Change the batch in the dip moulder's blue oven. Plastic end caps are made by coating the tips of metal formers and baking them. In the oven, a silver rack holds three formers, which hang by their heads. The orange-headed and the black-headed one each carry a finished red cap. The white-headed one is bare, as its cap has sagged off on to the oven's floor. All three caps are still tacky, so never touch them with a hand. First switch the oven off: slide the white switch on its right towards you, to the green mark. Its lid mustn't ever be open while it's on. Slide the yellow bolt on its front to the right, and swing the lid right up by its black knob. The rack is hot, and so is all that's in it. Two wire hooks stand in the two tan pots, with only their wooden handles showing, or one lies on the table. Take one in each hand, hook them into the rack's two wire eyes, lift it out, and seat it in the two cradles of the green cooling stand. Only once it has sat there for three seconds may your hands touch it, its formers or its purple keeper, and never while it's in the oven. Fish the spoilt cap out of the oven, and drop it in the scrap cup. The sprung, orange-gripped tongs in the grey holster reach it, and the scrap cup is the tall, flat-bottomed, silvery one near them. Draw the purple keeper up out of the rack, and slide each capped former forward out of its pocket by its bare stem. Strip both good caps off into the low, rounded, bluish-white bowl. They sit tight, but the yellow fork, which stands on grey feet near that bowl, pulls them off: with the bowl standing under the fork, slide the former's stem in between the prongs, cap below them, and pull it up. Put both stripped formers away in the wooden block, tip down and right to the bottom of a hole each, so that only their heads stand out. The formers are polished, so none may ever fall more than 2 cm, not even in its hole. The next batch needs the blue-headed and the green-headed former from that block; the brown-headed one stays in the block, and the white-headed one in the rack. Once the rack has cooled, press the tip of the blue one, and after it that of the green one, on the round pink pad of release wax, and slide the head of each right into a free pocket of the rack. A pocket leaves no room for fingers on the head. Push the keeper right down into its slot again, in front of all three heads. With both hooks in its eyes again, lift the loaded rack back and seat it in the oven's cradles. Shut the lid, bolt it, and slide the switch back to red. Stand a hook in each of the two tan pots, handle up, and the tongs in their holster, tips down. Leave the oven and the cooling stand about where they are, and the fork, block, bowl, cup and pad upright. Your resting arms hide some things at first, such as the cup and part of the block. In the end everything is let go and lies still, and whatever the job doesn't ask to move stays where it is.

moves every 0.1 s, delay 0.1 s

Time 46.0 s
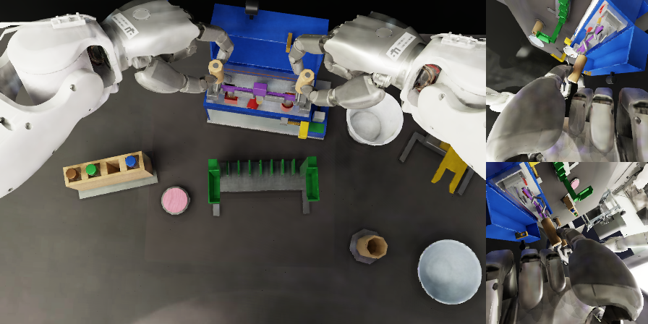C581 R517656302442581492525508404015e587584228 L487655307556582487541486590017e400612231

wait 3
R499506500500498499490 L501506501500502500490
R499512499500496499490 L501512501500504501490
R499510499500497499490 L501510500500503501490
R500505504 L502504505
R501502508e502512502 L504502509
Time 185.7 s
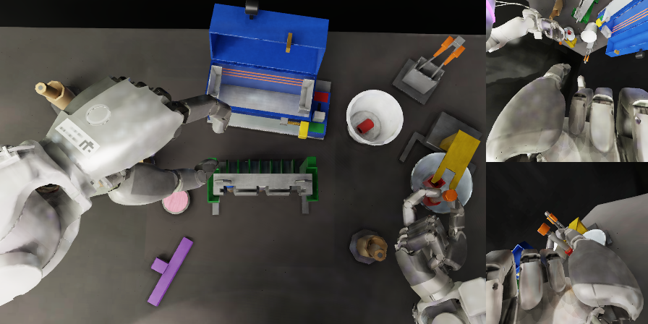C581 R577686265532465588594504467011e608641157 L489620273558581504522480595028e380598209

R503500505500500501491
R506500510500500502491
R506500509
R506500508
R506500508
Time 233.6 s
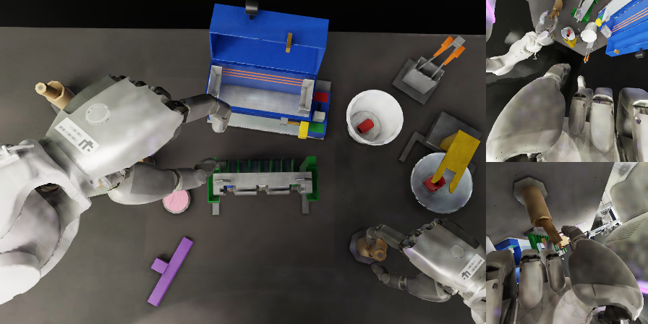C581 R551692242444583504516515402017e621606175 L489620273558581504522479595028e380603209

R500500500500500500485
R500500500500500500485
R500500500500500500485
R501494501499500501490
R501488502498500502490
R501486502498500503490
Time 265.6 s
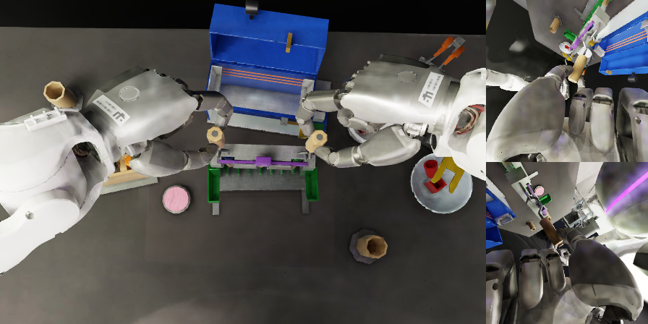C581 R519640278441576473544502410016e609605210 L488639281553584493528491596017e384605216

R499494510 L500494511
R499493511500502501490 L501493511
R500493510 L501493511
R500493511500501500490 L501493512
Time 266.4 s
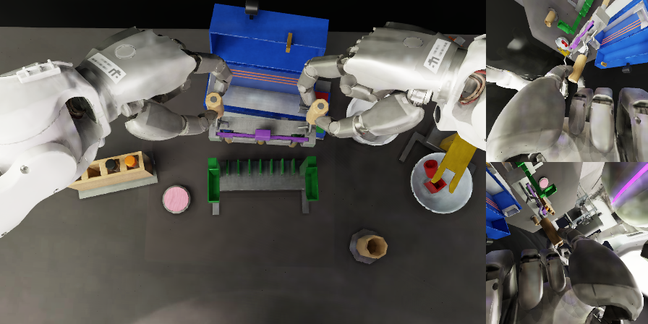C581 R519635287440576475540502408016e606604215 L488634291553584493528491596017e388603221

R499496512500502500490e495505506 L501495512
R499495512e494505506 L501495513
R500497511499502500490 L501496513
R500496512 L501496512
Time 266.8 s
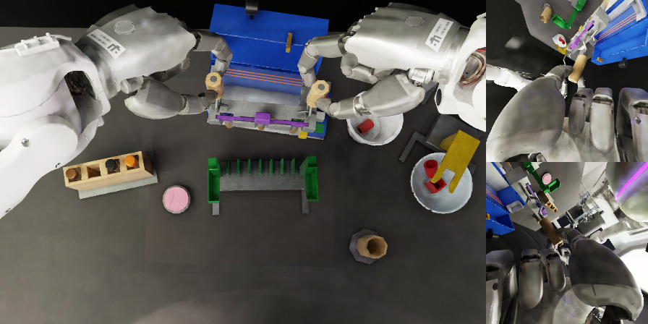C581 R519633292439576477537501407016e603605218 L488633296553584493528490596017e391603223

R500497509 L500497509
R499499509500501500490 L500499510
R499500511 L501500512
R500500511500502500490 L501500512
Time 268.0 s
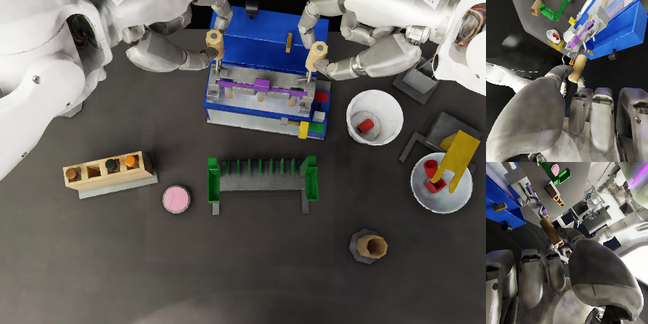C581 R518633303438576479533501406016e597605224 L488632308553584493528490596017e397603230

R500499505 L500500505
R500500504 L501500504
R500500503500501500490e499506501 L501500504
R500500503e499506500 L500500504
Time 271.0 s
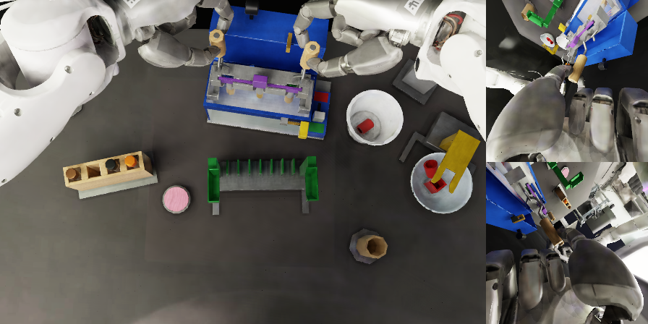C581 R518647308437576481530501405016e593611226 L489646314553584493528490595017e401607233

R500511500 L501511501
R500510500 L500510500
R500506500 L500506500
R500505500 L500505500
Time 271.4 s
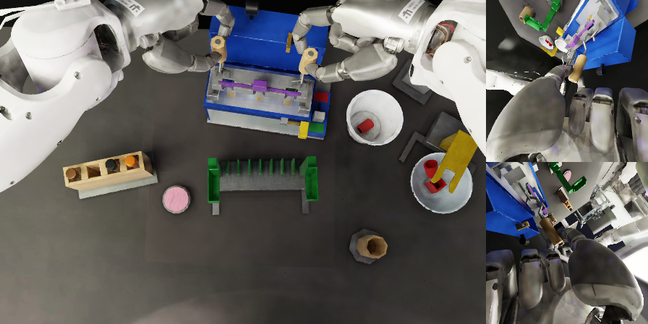C581 R518651308438576481530500405016e593613226 L489650314553584493528490595017e402609233

R500507500 L500506500
R500507500 L500507500
R500506500 L500506500
R500505500e499507499 L500504500
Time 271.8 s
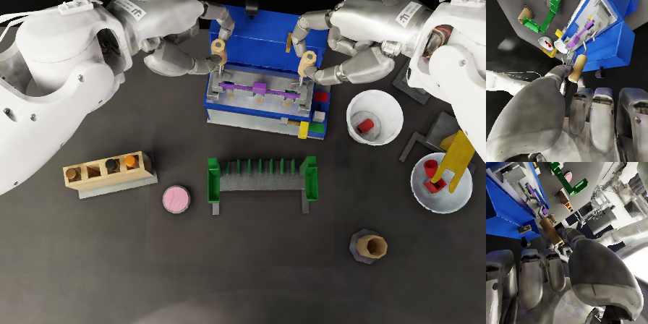C581 R518653308437576481530501405016e592614226 L489653314553584493528490595017e402610233

R500505500e499508499 L500504500
R500505500 L500505500
R500504500 L500505501
R500504500 L500504501
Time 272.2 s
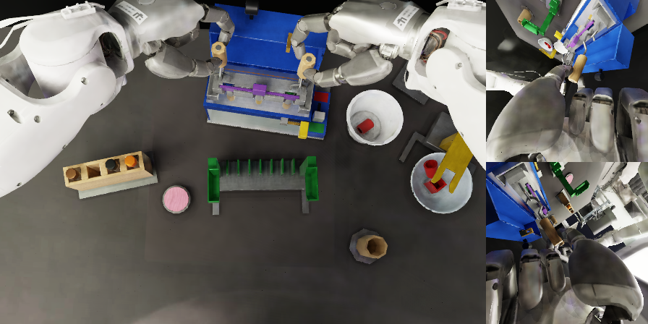C581 R518655308437576481530501405016e592616226 L489655314553584493528490595017e402610233

R500504500 L501504500
R500503500 L500503500
R500503500 L500503500
R500504500 L500503500
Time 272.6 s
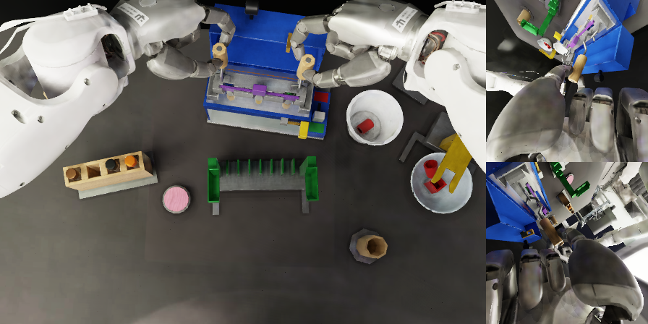C581 R518656308437575481530501405016e592616226 L489656314553584493528490595017e403611233

R500504500 L500504500
R500504500 L500504500
R501504500 L500504500
R501505500 L499504500
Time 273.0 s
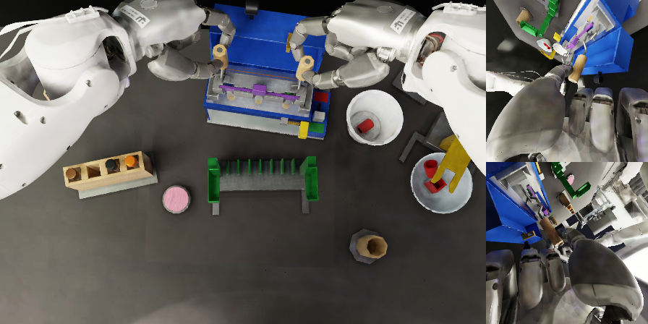C581 R518657308437575481530501405016e591617226 L489657314553584493528490595017e403611233

R500505500 L500504500
R500504500 L500504500
R500504500 L500504500
R500503500 L499502500
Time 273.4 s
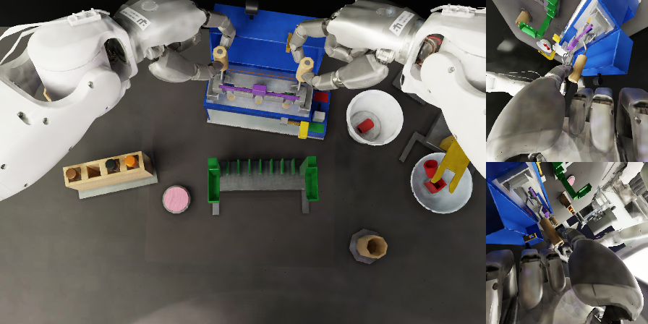C581 R518659308437575481530501405016e591617226 L489658314553584493528490595017e403612233

hold
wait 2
R499500495 L498501495
R498500491 L497501491
R498500491 L496501492
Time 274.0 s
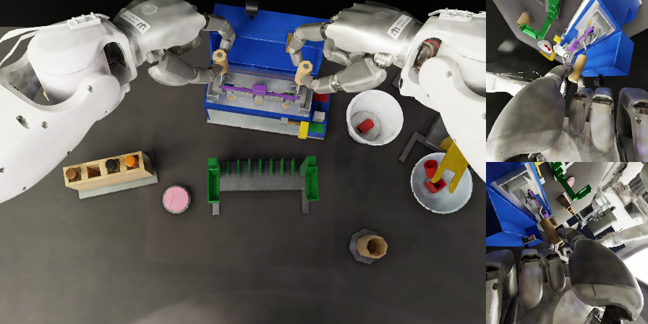C581 R518659306438576481530501405016e592617225 L488659312553584493528490595017e401612232

R498500494 L497500495
R499494495 L498495495
R498489494 L498490494
R499490495 L497491496
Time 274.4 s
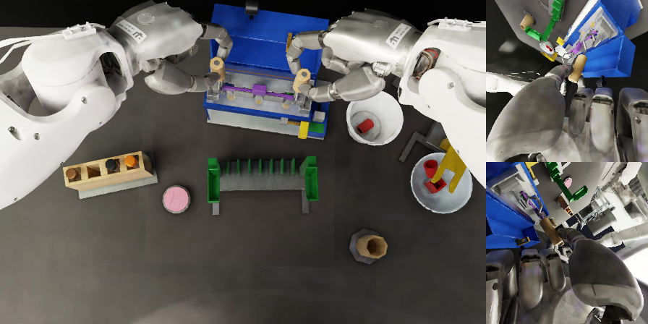C581 R517657303438576481530501405016e595617224 L487657309553584493528490595017e399611230

R500490497 L498490498
R500487499 L499487499
R499486500 L500486500
R500491500 L500491500
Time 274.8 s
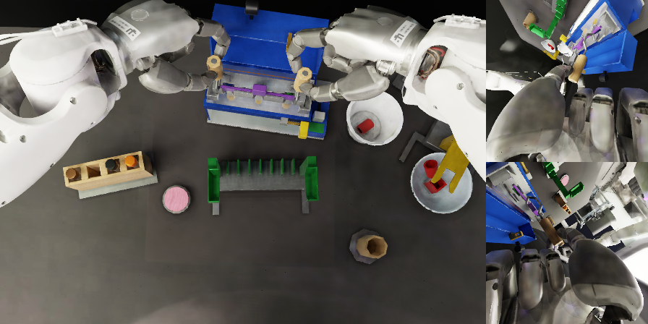C581 R517652303438576481530501405016e596615223 L487651308553584493528490595017e398609229

R500496500 L499497500
hold
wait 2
R503501496e505498496
R513506487499502500490e514494488
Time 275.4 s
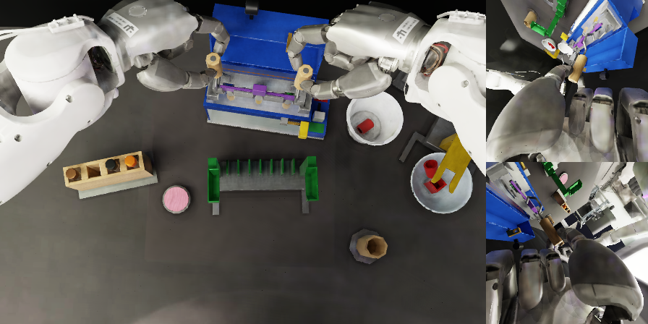C581 R517652302438576481530501405016e599614221 L487651308553584493528490595017e397609229

R524511476498504501490e525489477
R532516466496505502490e530485468
R534518458493507505490e531484461
R532516454492510507490e529486457
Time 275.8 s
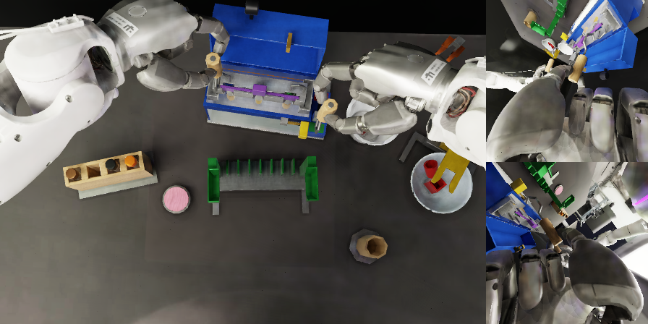C581 R529658287433571480523495403016e608609210 L487651308553584493528490595017e397609229

R527513457492511508490e524489457
R519508466493510508490e516493465
R510504479495507505490e509496478
R504501493498503502490e503499492
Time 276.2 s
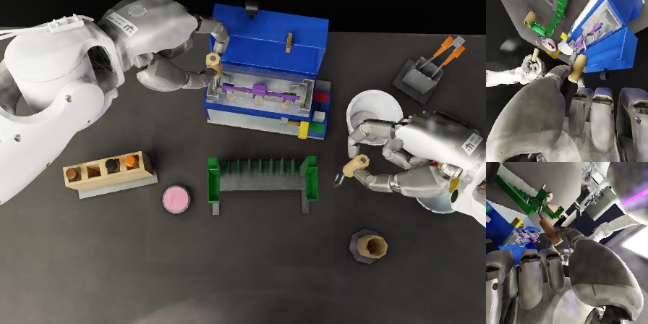C581 R537662272423562483510486402016e616605196 L487651308553584493528490595017e397609229

hold
hold
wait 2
R504505494501500499490e502502494
R513515479503502497490e507505476
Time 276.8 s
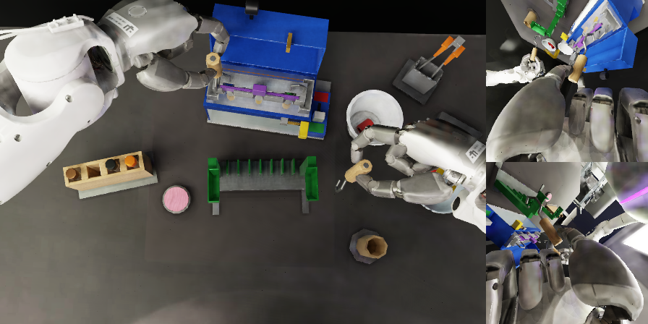C581 R538663271423562484510487401016e618605190 L487651308553584493528490595017e397609229

R522524461506503494490e511504457
R528525450508503492490e510498445
R527519448508503490490e506490444
R522512455507501490490e501484454
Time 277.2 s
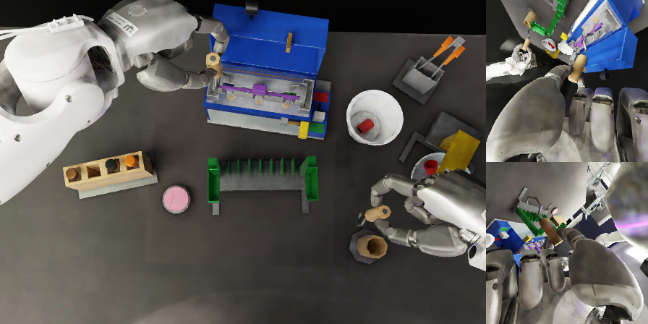C581 R548672251431572494505497400016e621605175 L487651308553584493528490595017e397609229

R514506472505500493490e499488472
R505502490502500497490e499495490
R501501498
hold
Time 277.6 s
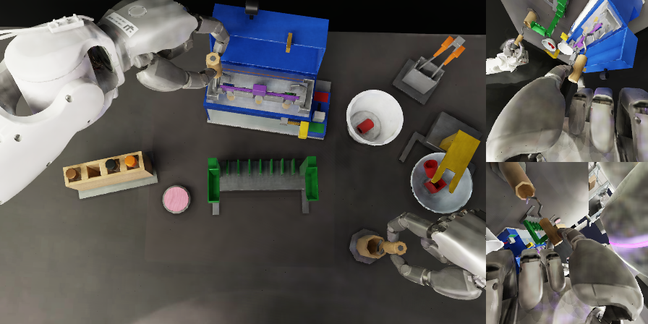C581 R552674244435576498505501400016e621602165 L487651308553584493528490595017e397609229

hold
hold
R500506500499502501490
R500512500498505501490
R500513501497505501490
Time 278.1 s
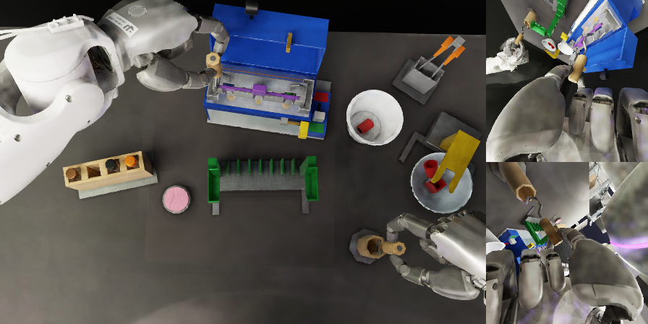C581 R552676244435576499502500400016e621602166 L487651308553584493528490595017e397609229

R500513500498503501490
R500514500
R500514500
R499514500
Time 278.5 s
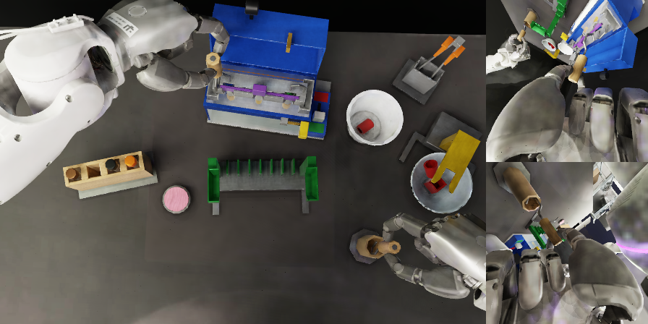C581 R552682244434575500499498400016e621604169 L487651308553584493528490595017e397609229

R499508500
R500508499
R500511500
R500511500
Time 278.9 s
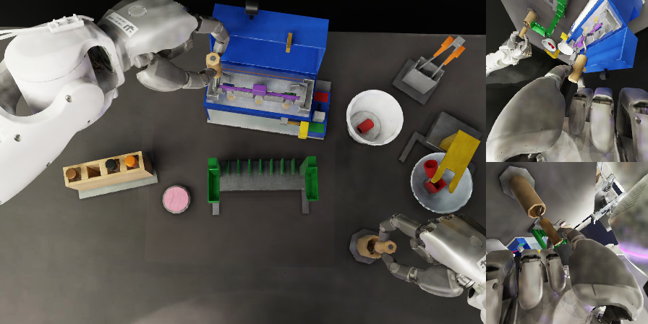C581 R552687244434575500499498400016e621605171 L487651308553584493528490595017e397609229

R500509499
R499508499
R500507500
R500505500
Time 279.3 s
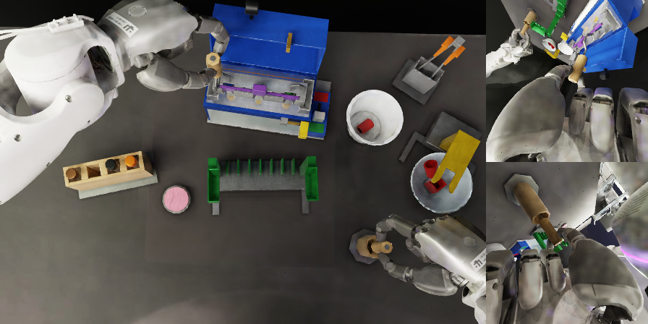C581 R552690244434575500499498400016e621607174 L487651308553584493528490595017e397609229

R500504500
R500503500
hold
R500501500500500500519
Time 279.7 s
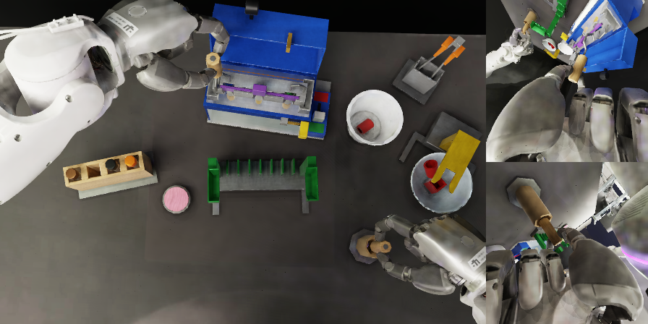C581 R552691244434575500499498400016e621608175 L487651308553584493528490595017e397609229

R500501500500500500519
R500500500500499500515
hold
hold
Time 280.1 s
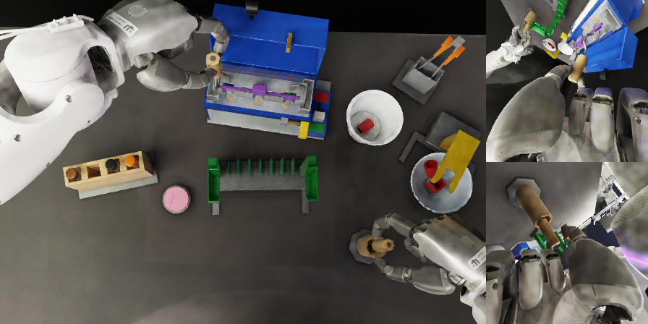C581 R552691244434575499499498400031e621608175 L487651308553584493528490595017e397609229

hold
hold
R500494500
R500488500
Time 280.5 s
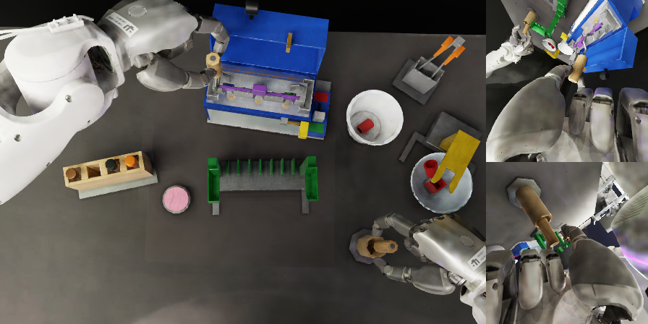C581 R552690244434575499500498400031e621607174 L487651308553584493528490595017e397609229

R501490500
R500489500
R500487500
R501492500
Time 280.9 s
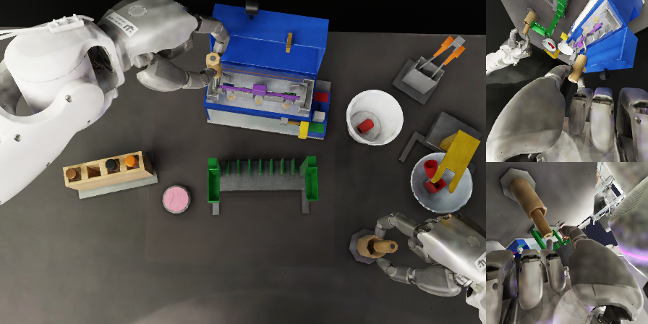C581 R552685244434575499500498400031e621605171 L487651308553584493528490595017e397609229

R500498500
hold
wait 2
L481508507499496500490e494499495
L429527523498484499490e479498481
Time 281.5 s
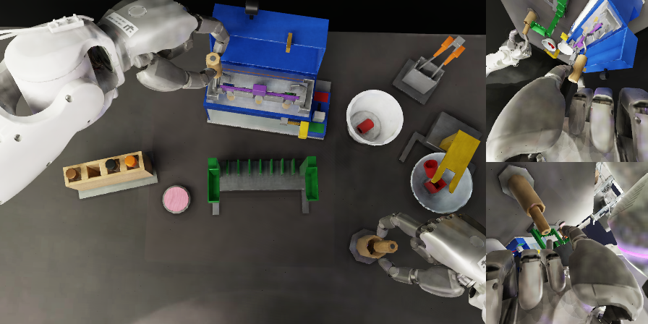C581 R552685244434575499500498400031e621605171 L484652310553584494526491596017e394608226

L371543531498470499490e465496465
L337548520500464501490e461495455
L343541502501467502490e468495456
L394525492501478502490e481497470
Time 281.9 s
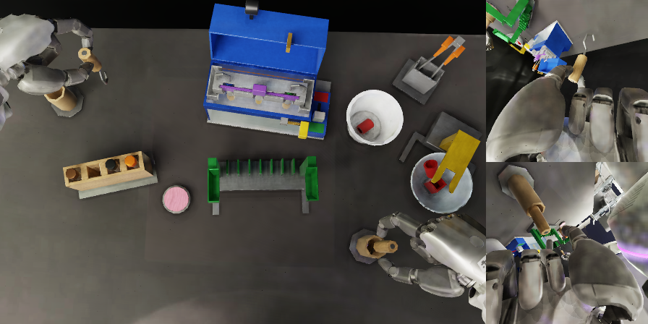C581 R552685244434575499500498400031e621605171 L421671317550584519478491597017e383607214

L461508494501492501490e493499488
L495500499
hold
hold
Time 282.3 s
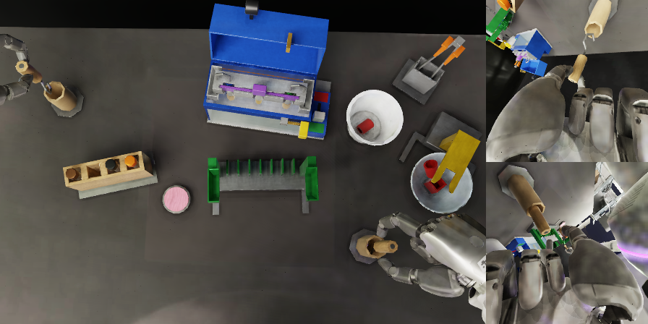C581 R552685244434575499500498400031e621605171 L411673316548585523471490595017e380607209

hold
L500506500500504499490
L500512500500508498490
L501512499500507499490
L501512499500503500490
L500514500
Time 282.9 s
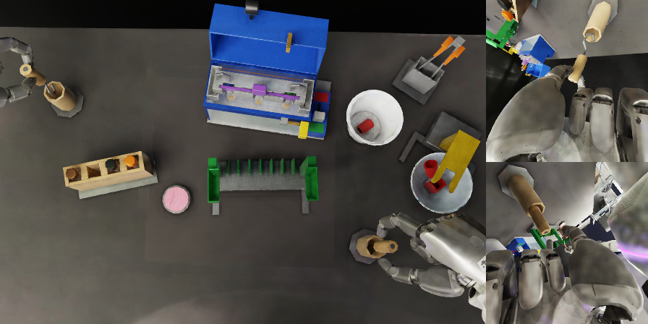C581 R552685244434575499500498400031e621605171 L411678316551584519479491597017e382609212

L501514500
L501514500
L501509500
L501509499
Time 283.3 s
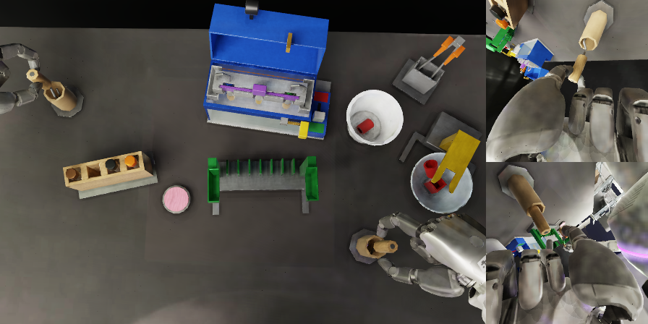C581 R552685244434575499500498400031e621605171 L411683316551584519479491597017e384611214

L500512500
L500512500
L501510500
L501508500
